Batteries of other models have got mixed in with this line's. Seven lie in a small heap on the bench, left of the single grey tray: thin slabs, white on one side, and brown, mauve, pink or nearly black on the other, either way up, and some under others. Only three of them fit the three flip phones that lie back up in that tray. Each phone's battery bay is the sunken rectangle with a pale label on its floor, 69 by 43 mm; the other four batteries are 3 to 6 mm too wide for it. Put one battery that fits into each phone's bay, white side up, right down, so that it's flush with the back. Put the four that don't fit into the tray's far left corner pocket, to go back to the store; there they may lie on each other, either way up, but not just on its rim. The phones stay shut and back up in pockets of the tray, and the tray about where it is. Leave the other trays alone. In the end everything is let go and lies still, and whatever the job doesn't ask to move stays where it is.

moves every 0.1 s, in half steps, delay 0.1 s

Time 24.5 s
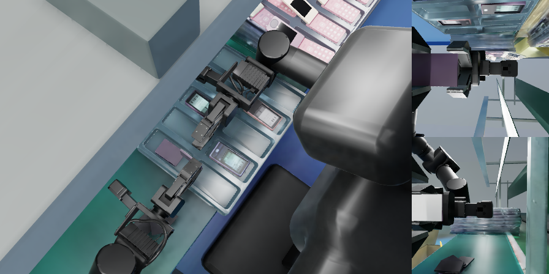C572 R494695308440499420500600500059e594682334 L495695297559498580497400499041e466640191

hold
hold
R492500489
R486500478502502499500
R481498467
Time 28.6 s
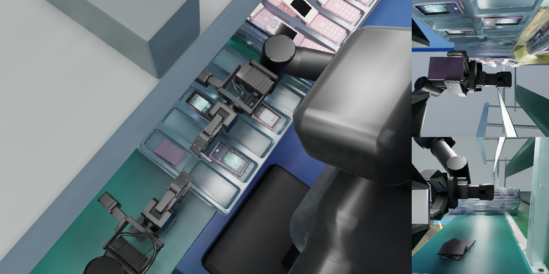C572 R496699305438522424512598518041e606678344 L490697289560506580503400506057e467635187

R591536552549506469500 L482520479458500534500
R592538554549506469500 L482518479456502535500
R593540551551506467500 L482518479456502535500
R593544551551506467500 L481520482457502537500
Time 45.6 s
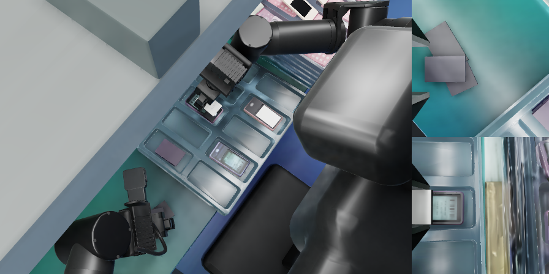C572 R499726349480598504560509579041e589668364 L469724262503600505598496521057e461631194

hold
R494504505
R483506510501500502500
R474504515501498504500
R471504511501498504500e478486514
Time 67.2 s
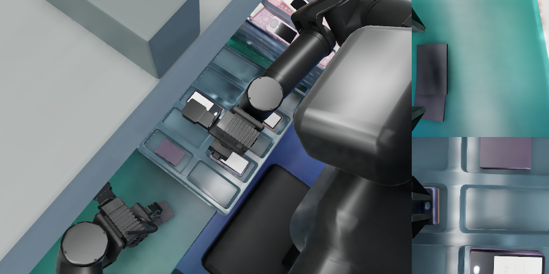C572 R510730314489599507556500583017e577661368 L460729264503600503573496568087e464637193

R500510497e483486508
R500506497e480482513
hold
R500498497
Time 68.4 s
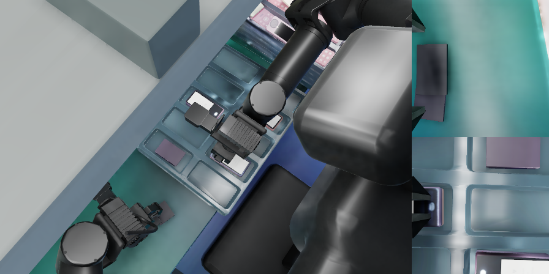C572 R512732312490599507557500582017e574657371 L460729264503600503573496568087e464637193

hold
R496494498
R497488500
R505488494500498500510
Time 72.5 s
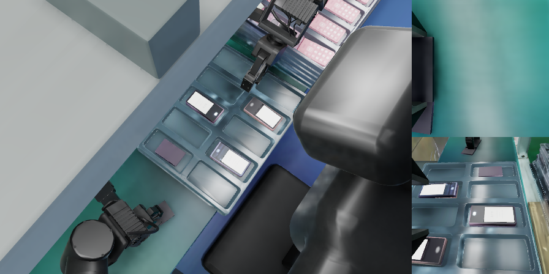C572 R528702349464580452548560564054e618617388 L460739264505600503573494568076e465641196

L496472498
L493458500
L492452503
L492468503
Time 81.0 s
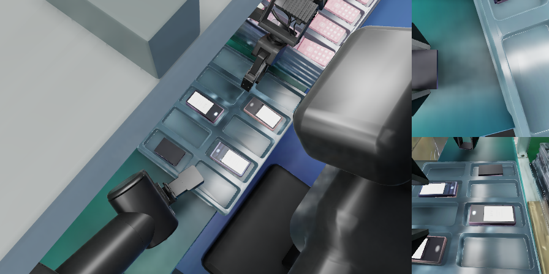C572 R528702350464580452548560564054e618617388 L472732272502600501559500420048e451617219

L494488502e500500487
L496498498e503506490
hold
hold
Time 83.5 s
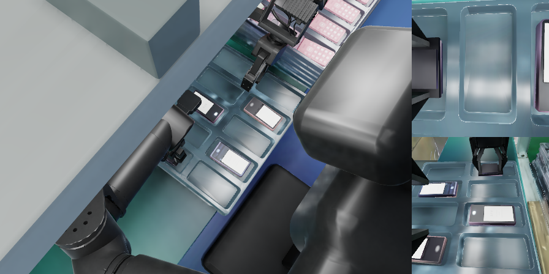C572 R528702350464580452548560564054e618617388 L475734314499600500582501443057e460634252

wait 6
L500490500
L500480500
L497462492
L494452485
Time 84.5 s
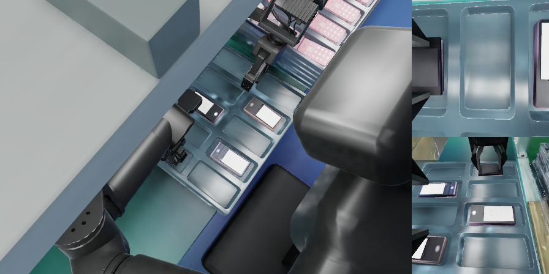C572 R528702350464580452548560564054e618617388 L475731313500600500582500442057e459633251

L482452446
L476458411
L470464383
L471464377
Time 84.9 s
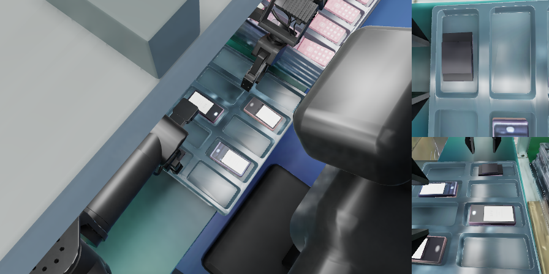C572 R528702350464580452548560564054e618617388 L473723301500600501582501442057e455627239

L467466372e485446379
L468468374e497442375
L467472372
L470476370
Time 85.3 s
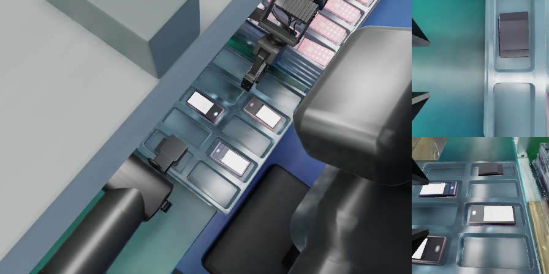C572 R528702350464580452548560564054e618617388 L467717277499600501581501442057e452618215

L474480378
L478482387
L484486415
L489490438
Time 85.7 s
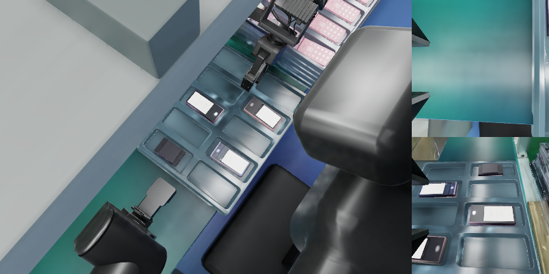C572 R528702350464580452548560564054e618617388 L462713254499600500581501442057e459611191

L494494472
L500498490
hold
hold
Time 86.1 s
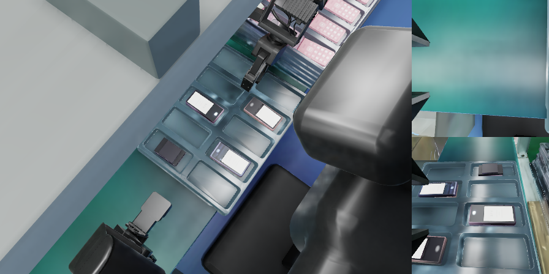C572 R528702350464580452548560564054e618617388 L461712248499600500582501443057e464611183

hold
hold
hold
hold
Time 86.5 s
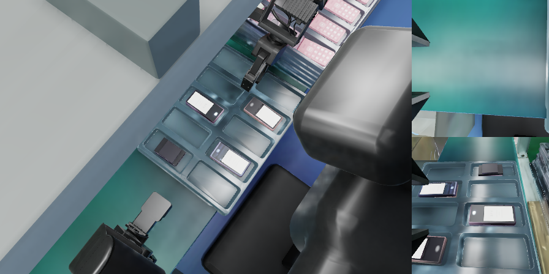C572 R528702350464580452548560564054e618617388 L461712248499600500582501443057e464611182

hold
hold
hold
hold
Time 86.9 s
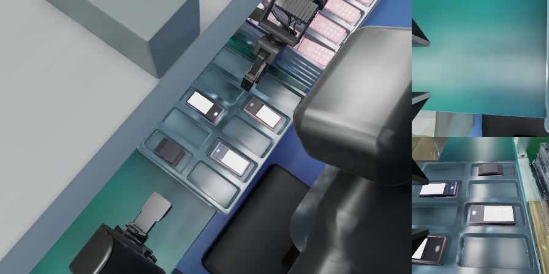C572 R528702350464580452548560564054e618617388 L461712248499600500582501443057e464611182

hold
hold
hold
hold
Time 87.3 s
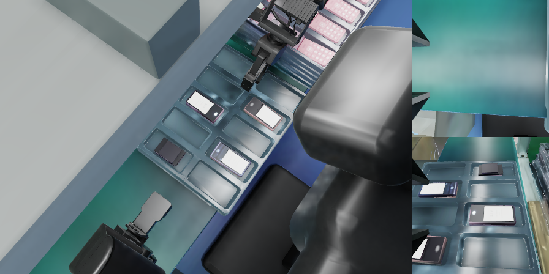C572 R528702350464580452548560564054e618617388 L461712248499600500582501443057e464611182

done
